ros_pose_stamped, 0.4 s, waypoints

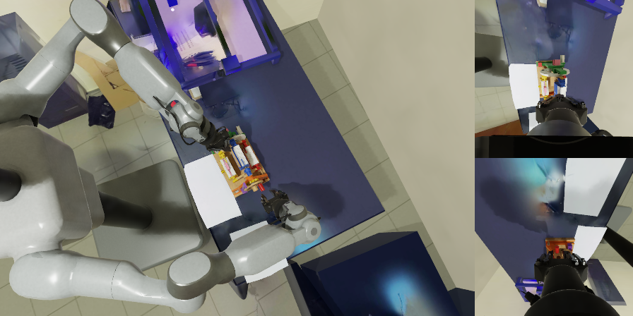R 626 -193 163, -6 50 -87, -99 -12 0, 33. L 552 -3 229, 36 -22 -91, 93 10 34, 1. Camera 461 -308 1344, 9 23 -97, 93 -36 0
right_pose: {position: {x: 0.6258, y: -0.1932, z: 0.1633}, orientation: {x: -0.722, y: 0.642, z: 0.195, w: 0.172}}
right_gripper: {position: 0.0331}
left_pose: {position: {x: 0.5519, y: -0.0031, z: 0.2287}, orientation: {x: 0.670, y: 0.711, z: 0.044, w: 0.210}}
left_gripper: {position: 0.0015}

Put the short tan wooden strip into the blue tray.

right_pose: {position: {x: 0.6257, y: -0.1935, z: 0.1632}, orientation: {x: -0.722, y: 0.642, z: 0.195, w: 0.172}}
right_gripper: {position: 0.0336}
left_pose: {position: {x: 0.5525, y: -0.0016, z: 0.2277}, orientation: {x: 0.670, y: 0.711, z: 0.047, w: 0.208}}
left_gripper: {position: 0.0000}
